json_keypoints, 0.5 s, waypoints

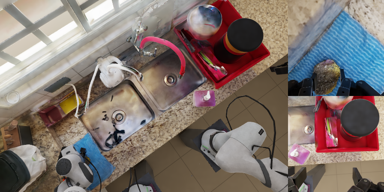R 201 -590 462, 26 -2 -97, -8 -100 0, 88. L 370 430 18, -1 9 -100, 66 -75 -8, 43. Camera 318 16 1214, 13 -9 -99, -58 -82 0
{"right": {"points": [170.3, -588.4, 577.9, 206.0, -536.7, 462.2, 196.9, -644.3, 461.7]}, "left": {"points": [371.6, 418.9, 137.6, 390.6, 406.5, 15.6, 349.0, 453.9, 20.7]}}

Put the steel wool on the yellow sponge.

{"right": {"points": [170.3, -588.4, 577.8, 206.0, -536.6, 462.1, 196.8, -644.4, 461.7]}, "left": {"points": [372.2, 408.2, 184.3, 378.2, 410.9, 63.9, 362.9, 428.3, 65.8]}}
